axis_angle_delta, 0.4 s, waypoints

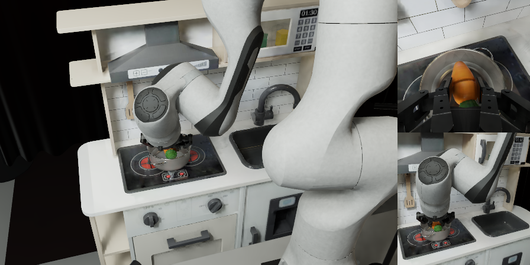R 445 199 57, 57 -19 -80, -31 -95 0, 34. Camera -401 340 738, 78 -20 -60, -26 -97 -1

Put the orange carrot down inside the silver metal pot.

position: 0.1 0.2 -1.0; rotation: 0.39 0.91 0.15 1.7; gripper: 0.0
